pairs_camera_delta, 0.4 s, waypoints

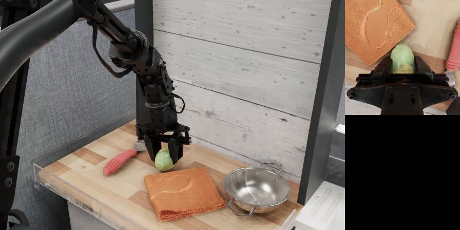R -11 68 701, 14 91 38, -88 -6 47, 32. Camera 403, 0 -89 -45

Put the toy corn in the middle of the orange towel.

position x=+8 y=-15 z=-31 rotation rx=+1.1 ry=+1.3 rz=+0.3 grip=-11
